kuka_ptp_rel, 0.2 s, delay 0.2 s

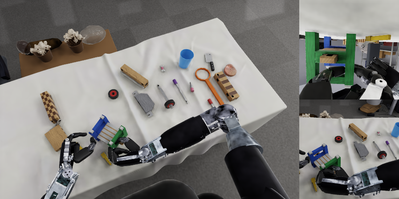R joints -67 -28 87 -99 117 7 17, 328 50 62, 80 56 -20, -58 81 -6, 15, tips 27 23 142, 16 61 140, 2 26 75, -14 30 76, -32 34 79. L joints -21 43 -34 -111 35 39 33, 383 115 89, 53 -77 -35, 81 58 -5, 21, tips -15 26 140, -5 71 136, 6 33 70, 22 35 69, 39 39 69. Camera 125 -7 764, 41 -18 -89, -39 -92 1

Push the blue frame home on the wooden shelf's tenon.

R: PTP_REL {A1 0.11, A2 -0.06, A3 0.04, A4 0.02, A5 0.26, A6 0.59, A7 -0.18}
R: GRIP(28.7)
L: PTP_REL {A1 0.03, A2 0.00, A3 0.05, A4 -0.02, A5 0.01, A6 0.02, A7 0.02}
L: GRIP(27.8)
